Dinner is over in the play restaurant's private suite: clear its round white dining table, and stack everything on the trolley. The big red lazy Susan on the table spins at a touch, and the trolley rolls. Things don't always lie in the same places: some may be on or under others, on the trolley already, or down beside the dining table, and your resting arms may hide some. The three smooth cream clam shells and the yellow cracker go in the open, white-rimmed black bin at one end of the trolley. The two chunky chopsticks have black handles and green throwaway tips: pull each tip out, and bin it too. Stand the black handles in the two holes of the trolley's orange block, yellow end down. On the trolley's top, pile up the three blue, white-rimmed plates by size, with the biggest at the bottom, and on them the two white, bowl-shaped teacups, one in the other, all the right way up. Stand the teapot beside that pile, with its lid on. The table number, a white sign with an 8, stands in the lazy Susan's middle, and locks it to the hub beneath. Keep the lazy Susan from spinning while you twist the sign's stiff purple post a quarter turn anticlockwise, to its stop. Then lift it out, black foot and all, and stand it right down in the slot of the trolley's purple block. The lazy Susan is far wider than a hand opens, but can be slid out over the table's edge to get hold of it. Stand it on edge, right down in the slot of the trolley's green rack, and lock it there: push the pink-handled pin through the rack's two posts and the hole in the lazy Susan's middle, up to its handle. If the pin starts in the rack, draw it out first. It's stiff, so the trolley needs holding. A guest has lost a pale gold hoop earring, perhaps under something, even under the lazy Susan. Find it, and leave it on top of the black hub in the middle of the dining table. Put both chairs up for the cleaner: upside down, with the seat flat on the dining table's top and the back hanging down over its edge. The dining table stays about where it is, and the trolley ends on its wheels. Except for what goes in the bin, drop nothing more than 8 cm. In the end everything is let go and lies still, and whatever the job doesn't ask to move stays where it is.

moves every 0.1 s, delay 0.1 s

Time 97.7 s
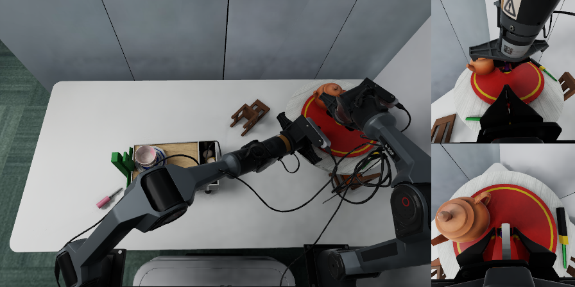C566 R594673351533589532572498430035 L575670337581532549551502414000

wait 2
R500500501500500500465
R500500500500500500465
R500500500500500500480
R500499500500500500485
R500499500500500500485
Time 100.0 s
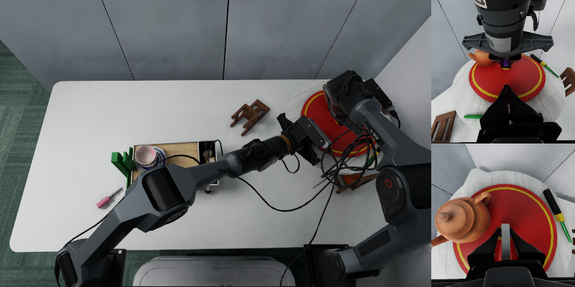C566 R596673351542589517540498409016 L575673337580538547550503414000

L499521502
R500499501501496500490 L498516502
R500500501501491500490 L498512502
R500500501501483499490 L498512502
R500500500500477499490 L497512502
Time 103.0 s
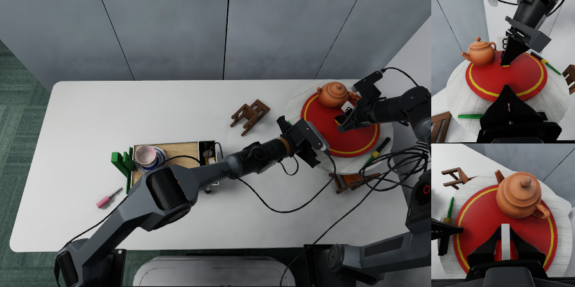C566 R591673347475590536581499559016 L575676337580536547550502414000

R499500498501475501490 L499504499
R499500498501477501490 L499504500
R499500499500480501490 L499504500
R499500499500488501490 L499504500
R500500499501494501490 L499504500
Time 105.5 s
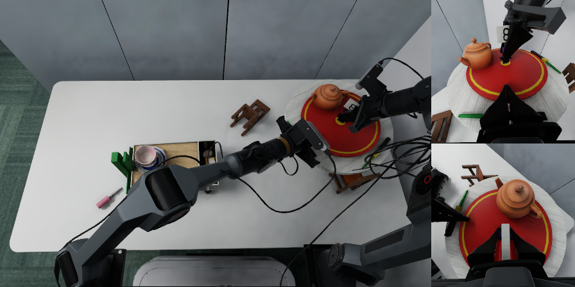C566 R592668346466589531567500574016 L575676337580538547550503413000

R498486500 L501491500
R498491500 L501491501
R498492500 L501491501
R498493500 L501492501
R498493500 L501493501
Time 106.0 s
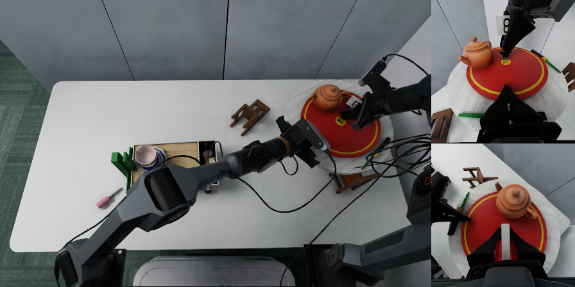C566 R592665346466589531567500574016 L575676337579540547550502413000

R497493500 L501493501
R497495500 L501494501
R498497500 L501494501
L501494501
L501495501
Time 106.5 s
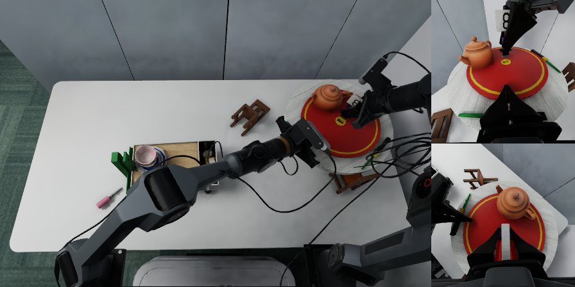C566 R592663346467589531567499574016 L575676337579540547550502414000

L501495501
L501495501
L501495500
L501496500
L501496501
L501496501
L501496501
L501497500
L501497500
L500498501
L500498501
L500498500
L501498500
L500498500
L500483500
L500467500
L486456513501497499500
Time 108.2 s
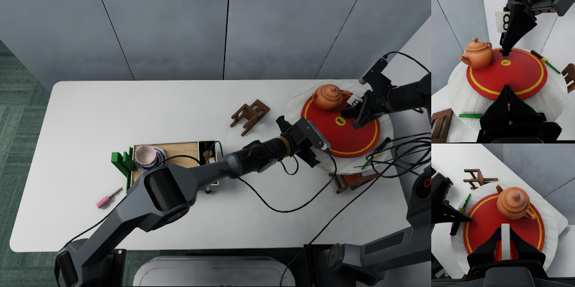C566 R592663346467589531567499574016 L575675337579539547550502414000

L473451525500494499500
L456453538499491500500
L444460544497489501500
R484496496501498500490 L437466542497488502527
R469491493501496499490 L435469539497488503527
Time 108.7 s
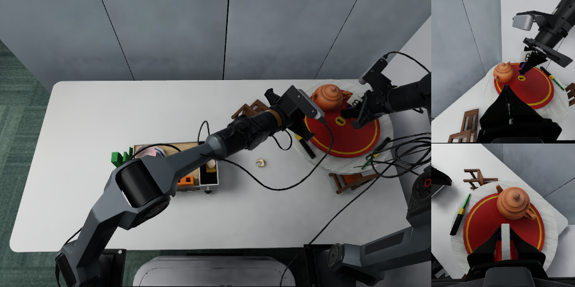C566 R591663346467589531567499574016 L561654349575537555559502419004

R447487487501492499490 L433470534497488503519
R434487483501490500490 L431470531497488503500
R425491484501488500490 L428471526497488502500
R421496488501487500490 L427472523497488502500
R420502492500486500490 L425474519496487502500
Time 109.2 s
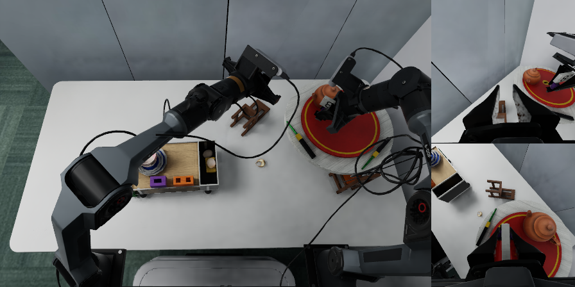C566 R567657340463589527555497583016 L533638365563538567572502431027

R419505493499486500490 L424475515496487502500
R420507490499486500490 L422476510496486502500
R420509489499486500490 L421477506497486503500
R421510484499486500490 L420479501497485503500
R422510480499486500490 L420481498496485503500
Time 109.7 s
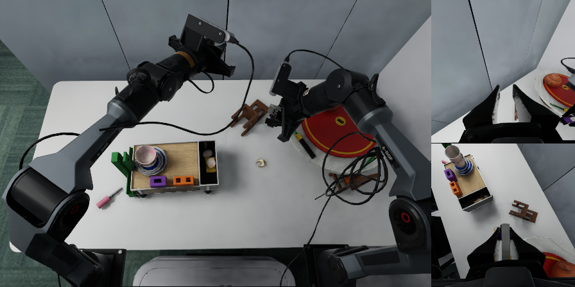C566 R534658334458589517534498594016 L501624371548540578585501447027

R424510474500486500490 L429485494496486502500
R425509470500487500490 L437489492496487502500
R426510468500487500490 L453494491497490501500
R425511467500488500490 L464498492497492501500
R424514470500489500490 L480502494497496501500
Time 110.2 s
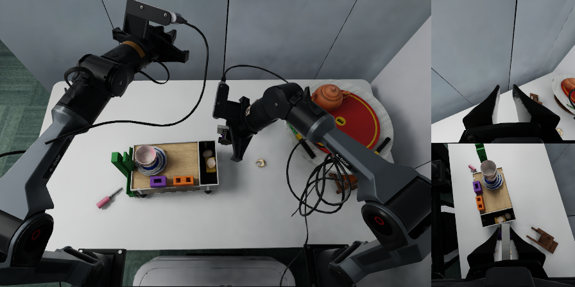C566 R503660320456590506512499599016 L474615370533541585593502463027

R423516473500490501490 L490505496497498501500
R424519475501491501490 L497507497497499501500
R425522474501492501490 L499507498
R434522475501493501490 L499507498
R443521476500494501490 L500507498
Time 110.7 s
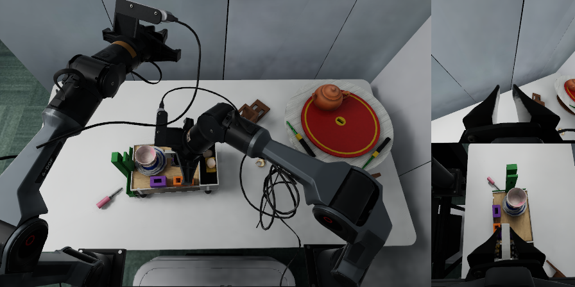C566 R473667307456590499496499600016 L471615370530542586594502466027

R462521484500497501490 L500506498
R476521492 L500504498
R488515499
R493509503
R496505505
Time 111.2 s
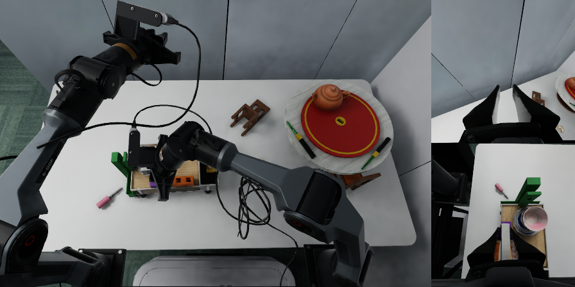C566 R461673300456590496490500600016 L470617369530544585594502466027

R497504504
R497504504
R498504504
R499503502
R500502501
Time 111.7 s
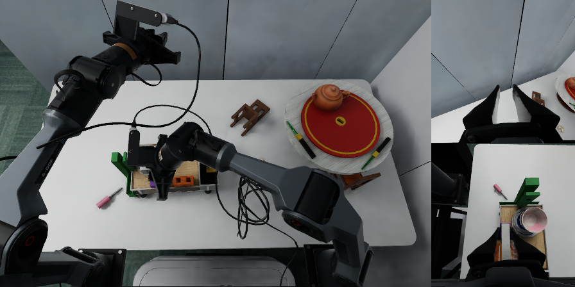C566 R460674300455589497492499600016 L470616369530544585594502466027

hold
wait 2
R501503501
R502506502
R502508503
R502509502
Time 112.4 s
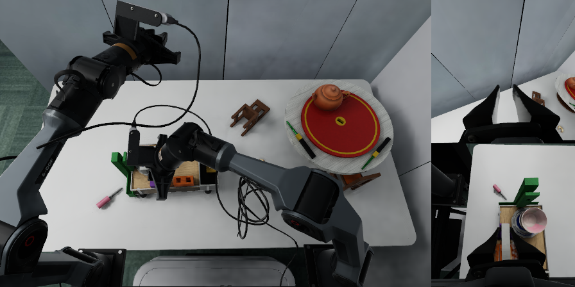C566 R460675301455589497492499600016 L470617369530544585594502466027

R501509501
R501506501
R500503501
hold
hold
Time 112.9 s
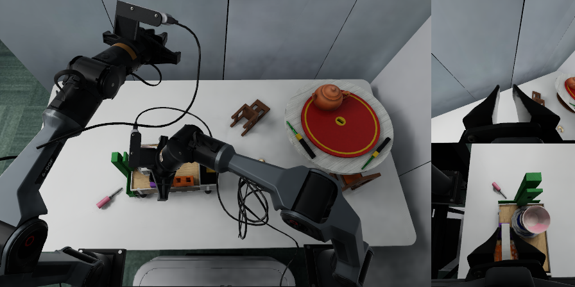C566 R460677301455589497492499600016 L470617369530544585594502466027

hold
hold
hold
hold
hold
hold
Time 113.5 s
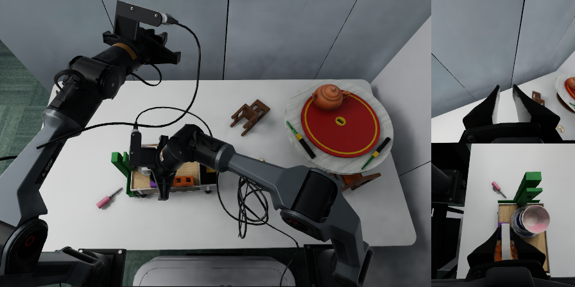C566 R460677301455590497491499600016 L470617369530544585594502466027

R500501499
R500502499
R500503500
R500504500
R501506500
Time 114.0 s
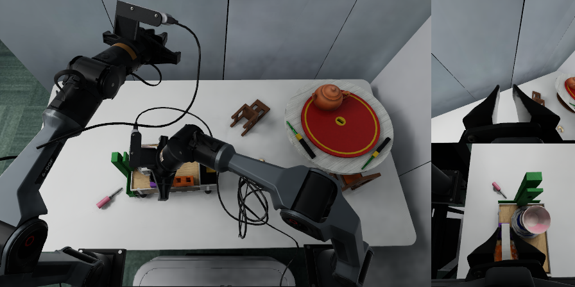C566 R460678301455589497491499600016 L470617369530544585594502466027

R501507500
R501508500
R500509500
R500507500
R500507500
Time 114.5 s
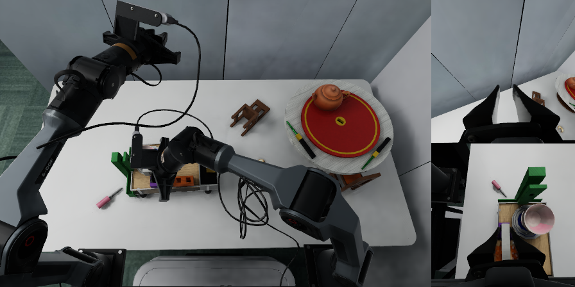C566 R460680301455589497491499600016 L470617369530544585594502466027

R500508500
R500507500
R501509500
R502512500
R502512500
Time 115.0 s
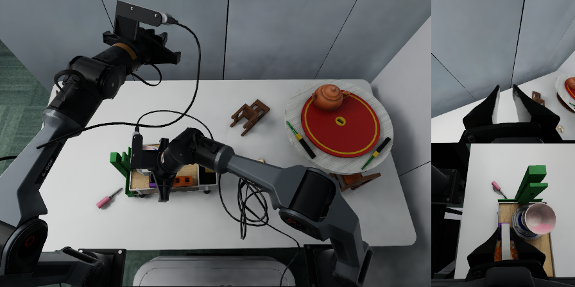C566 R459681301454589497492499600016 L470617369530544585594502466027

R500500500500500500490
R500500500
R500498500
R500498500
R500500500
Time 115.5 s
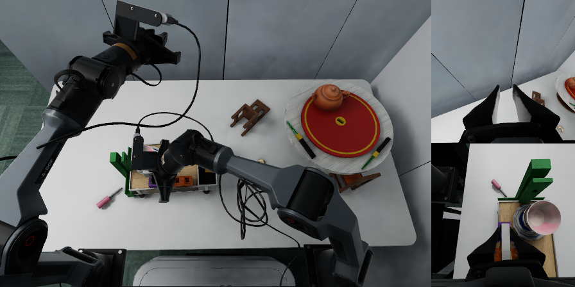C566 R459683301454589497492500600016 L470617369530544585594502466027

R500502500
R500502500
hold
hold
hold
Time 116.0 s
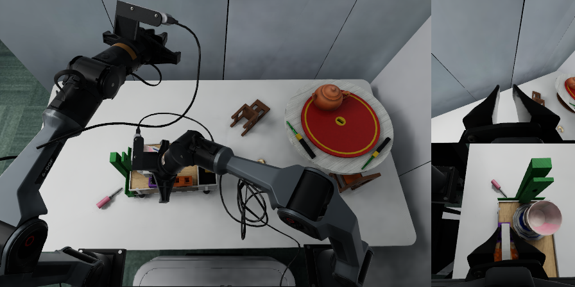C566 R459683301454589497492499600016 L470617369530544585594502466027

R501500500500500500514
R500500500500500500513
R500500500500500500510
hold
hold
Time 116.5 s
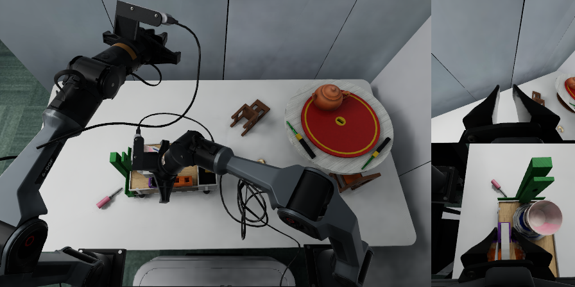C566 R459684301454589497492499600027 L470617369530544585594502466027

hold
R505498500
R510496501
R515493501
R517489502
R520487502
R522487502
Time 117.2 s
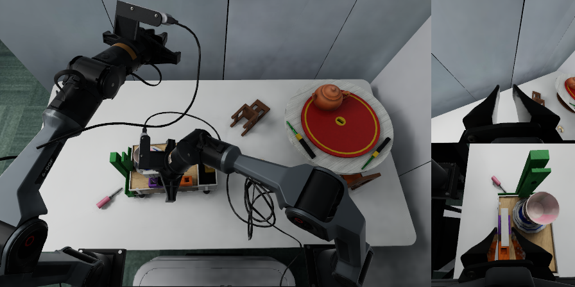C566 R464682301454589496492500600027 L470617369530544585594502466027

R524486506500503499500
R525486510499506498500
R533482519498513497500
R542479526497519494500
R555475534496527492540
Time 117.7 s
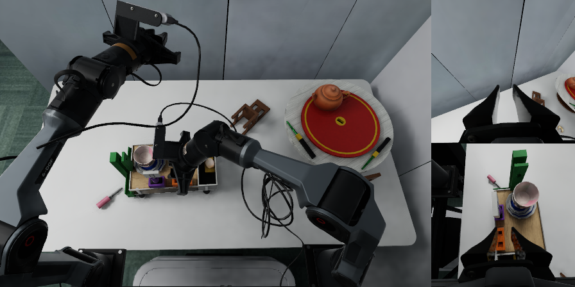C566 R473675306454589500501501600027 L470617369530544585594502466027

R563472538496532491540
R570471537496536492540
R573472535497537492538
R574473531497538492526
R575474527498538492510
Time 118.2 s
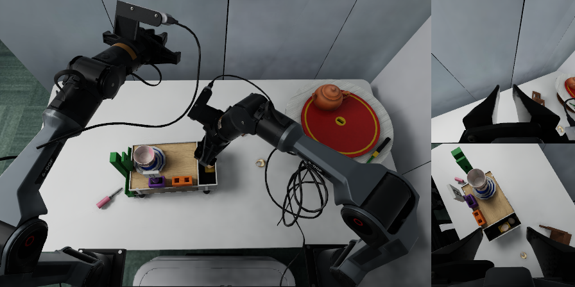C566 R496663322465592515545503589093 L470617369530544585594502466027

R575475523499538493500
R575476521500539494500
R571484523500539495500
R568491526501539495500
R564500532502539496500
